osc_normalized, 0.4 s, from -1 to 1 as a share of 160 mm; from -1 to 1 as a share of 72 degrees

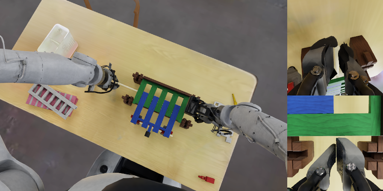R 413 -85 61, 0 64 -76, 100 1 0, 0. L 401 263 71, 24 -24 -94, 97 0 25, 3. Camera 204 42 920, 22 9 -97, 39 -92 0

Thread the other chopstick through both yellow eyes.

[0.000, 0.000, 0.000, 0.000, 0.000, 0.000, 1.00, -0.001, -0.015, 0.000, 0.000, 0.000, 0.000, 1.00]
